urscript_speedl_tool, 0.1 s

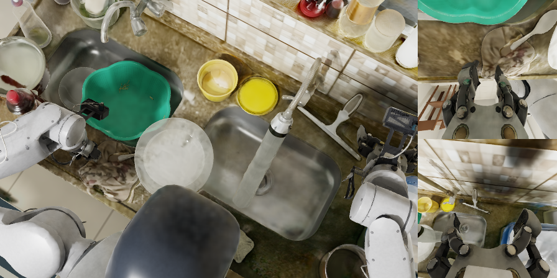R 392 1087 316, 31 59 75, 93 -1 -37, 121. L -320 1367 347, 8 100 -3, 89 -9 -44, 32. Camera 1416, 0 96 28, 100 0 0

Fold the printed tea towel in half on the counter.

speedl(in_tool([0.000, 0.000, 0.000, 0.00, 0.00, 0.00]), a=5) # right
rq_move(0) # right
speedl(in_tool([0.002, -0.006, 0.024, 0.01, 0.03, 0.07]), a=5) # left
rq_move(188) # left
